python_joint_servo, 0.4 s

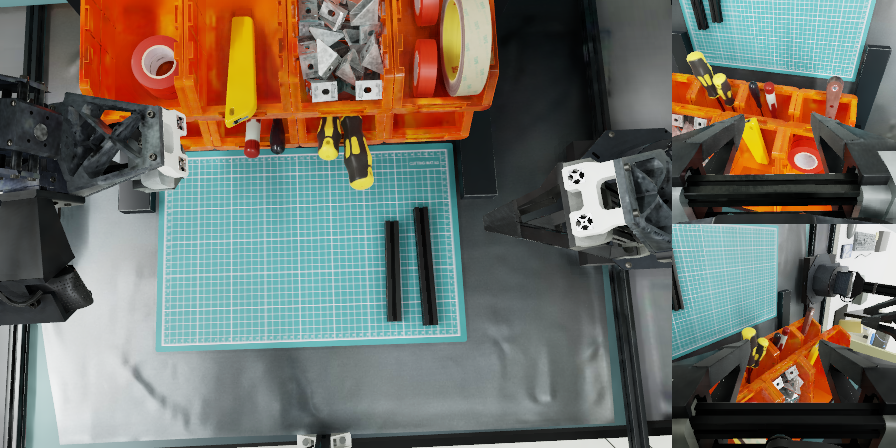R joints 31 -39 26 -25 58 -56, -88 -180 369, -5 77 -64, -1 64 77, 56. L joints -8 -11 -5 8 93 82, -20 135 352, 10 -25 -96, 0 97 -25, 56. Camera -158 -29 810, 18 0 -98, -4 -100 -1
right.servo_j([0.542, -0.673, 0.452, -0.433, 1.008, -0.975])
right.gripper.move(0.056)
left.servo_j([-0.143, -0.190, -0.091, 0.132, 1.622, 1.426])
left.gripper.move(0.056)

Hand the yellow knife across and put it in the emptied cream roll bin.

finish()
